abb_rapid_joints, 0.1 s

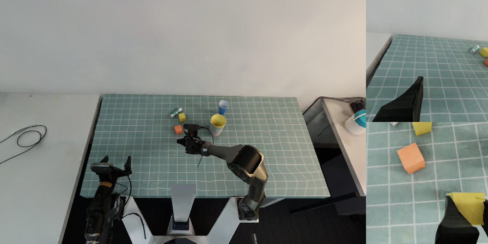R joints 52 105 -60 -45 37 88, 312 -51 56, 50 -2 -87, -6 -100 -1, 28. L joints -1 -1 0 -7 22 -1, 174 281 152, 94 -9 -32, -6 -99 11, 100. Camera -143 -9 1022, 51 0 -86, 1 -100 0
T_ROB_R: MoveAbsJ [51.6,105.4,-59.7,-45.0,36.8,88.3], vmax, fine, tool0;
T_ROB_R: g_MoveTo 27.5;
T_ROB_L: MoveAbsJ [-1.5,-1.0,-0.3,-6.8,22.1,-0.6], vmax, fine, tool0;
T_ROB_L: g_MoveTo 100.4;

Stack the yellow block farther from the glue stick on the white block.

T_ROB_R: MoveAbsJ [51.3,106.1,-59.7,-45.2,36.8,88.6], vmax, fine, tool0;
T_ROB_R: g_MoveTo 16.9;
